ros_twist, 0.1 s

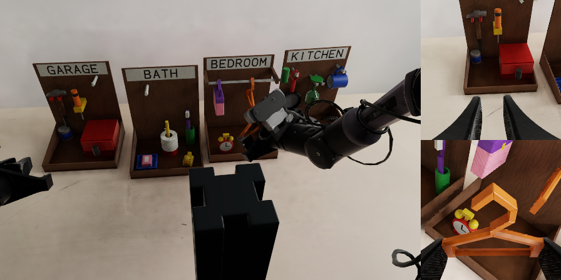R 425 -152 120, 79 37 -49, 54 -79 28, 78. L 277 299 188, 94 -1 -34, -1 -100 0, 19. Camera -132 -8 579, 76 -5 -65, -7 -100 0

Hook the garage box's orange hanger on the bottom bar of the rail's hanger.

right_twist: {linear: {x: 0.119, y: -0.082, z: -0.064}, angular: {x: 0.53, y: 0.33, z: -0.82}}
right_gripper: {position: 0.068}
left_twist: {linear: {x: 0.000, y: 0.000, z: 0.000}, angular: {x: 0.00, y: 0.00, z: 0.00}}
left_gripper: {position: 0.018}
